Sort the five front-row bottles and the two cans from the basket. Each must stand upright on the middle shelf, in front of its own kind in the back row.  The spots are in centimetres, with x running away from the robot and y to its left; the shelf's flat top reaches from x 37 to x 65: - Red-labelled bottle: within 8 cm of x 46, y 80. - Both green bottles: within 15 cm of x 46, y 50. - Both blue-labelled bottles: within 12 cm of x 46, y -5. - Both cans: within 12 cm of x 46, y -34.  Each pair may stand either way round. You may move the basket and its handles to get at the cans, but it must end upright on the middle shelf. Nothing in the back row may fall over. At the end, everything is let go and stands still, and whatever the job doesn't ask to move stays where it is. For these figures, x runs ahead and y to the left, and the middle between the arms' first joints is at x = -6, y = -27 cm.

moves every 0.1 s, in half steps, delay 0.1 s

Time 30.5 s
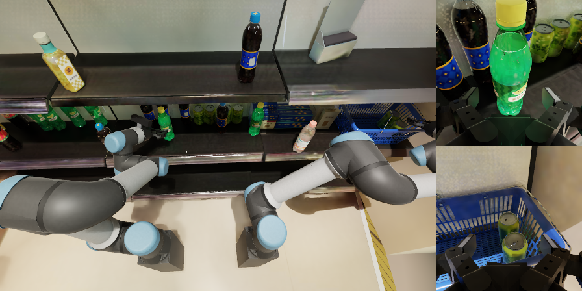C555 R746687416523551583596500474085 L430708420536558573590500456084

L515504530
L515502526
L513502526
L513502528
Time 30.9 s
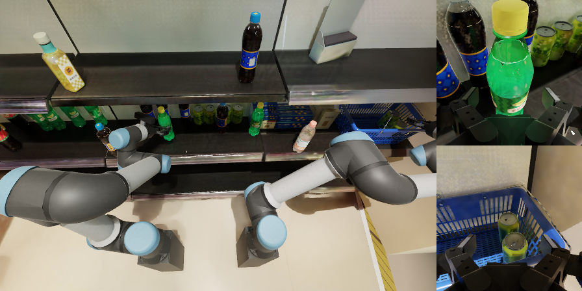C555 R746687416523551583596500474085 L433709424536558573590500456084

L514502532
L513502526
L507502515500500500460
L503500506500500500460
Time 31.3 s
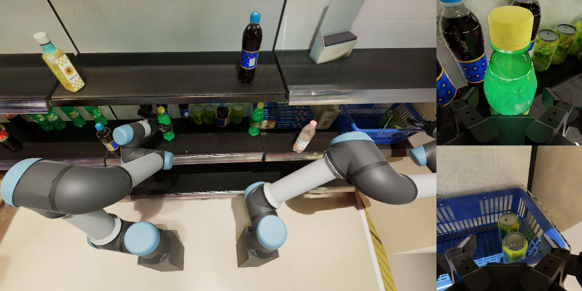C555 R746687416523551583596500474085 L435709429536558573590500456082

L500500502500500500460
L500500502500500500460
L500502500500500500460
L500500500500500500460
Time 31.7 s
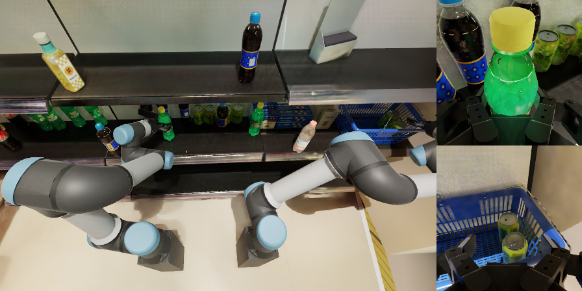C555 R746687416523551583596500474085 L435709429536558573590500456058

L500500500500500500460
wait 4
L500486498
L497472496
L484452466
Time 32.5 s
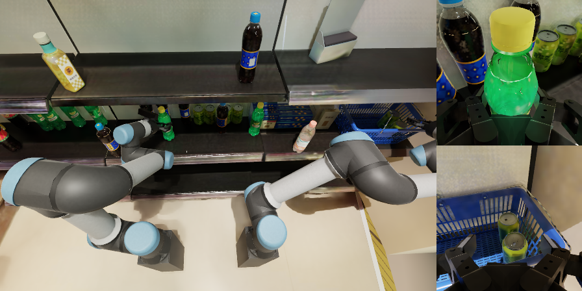C555 R746687416523551583596500474085 L435708429536558573590500456058

L471440440
L459432418
L459434416
L456434414
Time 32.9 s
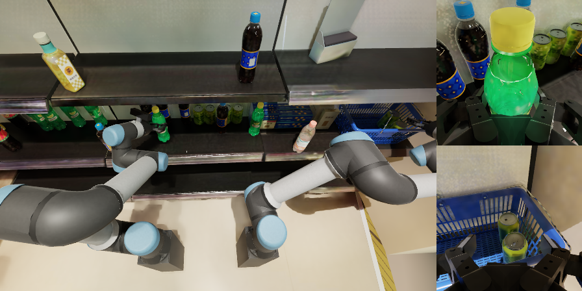C555 R746687416523551583596500474085 L429697417536558573590500456058

L458434414
L472456446
L488478476
L500496498
